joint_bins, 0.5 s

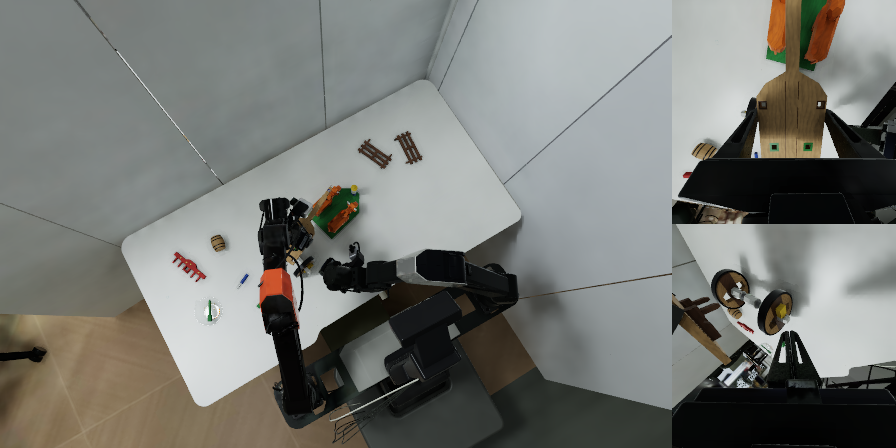R joints 61 130 -78 -2 -15 120, 283 109 85, 46 43 -78, -76 -26 -59, 0. L joints -21 131 -118 59 -15 36, 410 120 146, 11 -34 -93, -86 -50 8, 80. Camera 119 148 1462, 20 -10 -98, -46 -89 0

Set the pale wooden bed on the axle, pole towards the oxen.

128 128 128 128 128 128 0 123 140 125 137 148 165 106
